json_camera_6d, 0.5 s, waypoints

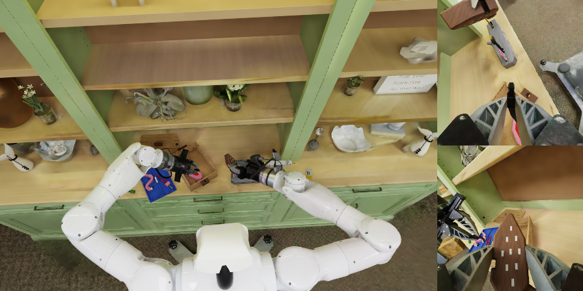R 67 89 1178, -77 -25 59, 64 -33 69, 40. L -107 111 1208, 65 25 71, -26 96 -10, 9. Camera 1265, -2 -54 -84
{"right": {"position": [0.067, 0.089, 1.178], "rotation": [-0.023, -0.908, -0.418, 0.643, -0.334, 0.690], "gripper": 0.040}, "left": {"position": [-0.107, 0.111, 1.208], "rotation": [0.711, 0.120, -0.693, -0.261, 0.960, -0.101], "gripper": 0.009}}

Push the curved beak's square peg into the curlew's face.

{"right": {"position": [0.065, 0.084, 1.169], "rotation": [-0.022, -0.904, -0.426, 0.611, -0.350, 0.710], "gripper": 0.000}, "left": {"position": [-0.073, 0.108, 1.202], "rotation": [0.552, -0.182, -0.814, -0.081, 0.960, -0.269], "gripper": 0.000}}
